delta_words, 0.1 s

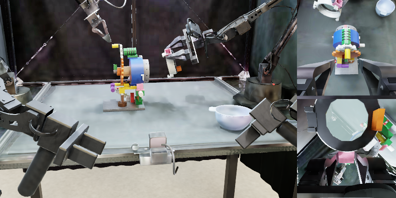R 86 166 1138, -95 30 10, 14 69 -71, 28. L -148 107 1076, 58 81 7, 13 0 -99, 44. Camera 369, 0 30 95, 100 0 0

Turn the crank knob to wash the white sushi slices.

R right 1 down 7 near 31 tipnear 7 ccw 4 tipleft 6 close 28 L tipaway 0 open 1
